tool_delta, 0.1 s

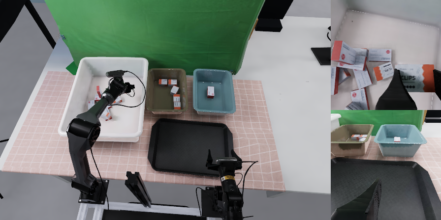R 260 890 298, 1 31 95, 100 -1 0, 100. L -232 893 657, -13 83 54, 98 3 20, 46. Camera 1029, 1 86 51, 100 -1 0

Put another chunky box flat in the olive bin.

R500500500 L540561458492506518488
